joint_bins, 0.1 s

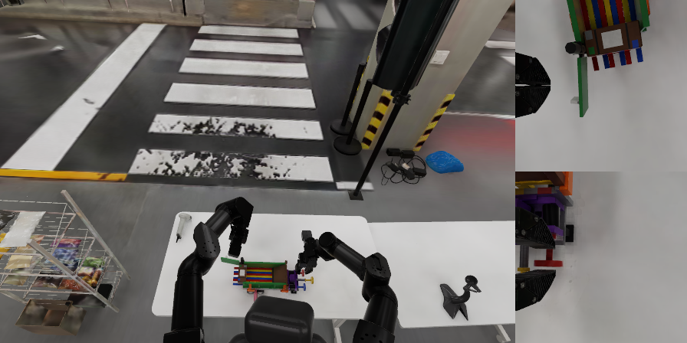R joints -68 -35 89 -64 -135 51 -51, 461 -210 72, 0 2 -100, -2 -100 -2, 25. L joints -91 7 -113 -34 -31 -69 -50, 534 138 191, 4 17 -98, 21 96 18, 0. Camera -95 78 1398, 69 -4 -72, -2 -100 3

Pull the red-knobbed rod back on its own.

128 127 128 128 129 129 129 60 128 128 128 128 128 128 128 0
